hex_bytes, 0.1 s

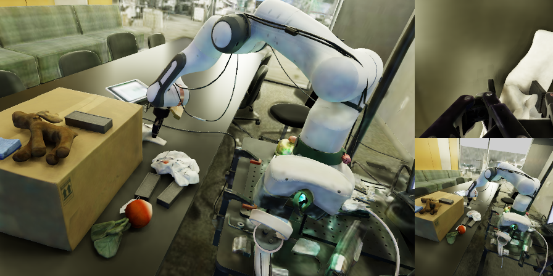R -163 654 1048, -18 98 1, -7 0 -100, 44. Camera 678, 8 52 85, 99 -15 0

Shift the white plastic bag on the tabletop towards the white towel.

8027FE7878008008002E8
